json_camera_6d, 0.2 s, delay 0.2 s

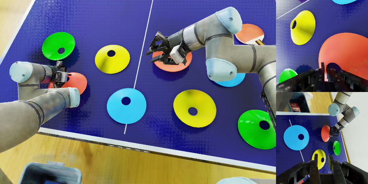R 50 -133 857, -67 19 72, -62 -67 -41, 30. L -342 -78 1129, 26 -2 96, -15 99 6, 7. Camera 1023, -3 -47 -88
{"right": {"position": [0.050, -0.133, 0.857], "rotation": [-0.399, 0.719, -0.569, -0.625, -0.667, -0.405], "gripper": 0.030}, "left": {"position": [-0.342, -0.078, 1.129], "rotation": [0.954, 0.159, -0.256, -0.149, 0.987, 0.059], "gripper": 0.007}}

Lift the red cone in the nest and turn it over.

{"right": {"position": [0.050, -0.133, 0.857], "rotation": [-0.398, 0.718, -0.571, -0.625, -0.668, -0.404], "gripper": 0.030}, "left": {"position": [-0.336, -0.092, 1.106], "rotation": [0.928, -0.153, -0.339, 0.117, 0.985, -0.124], "gripper": 0.000}}
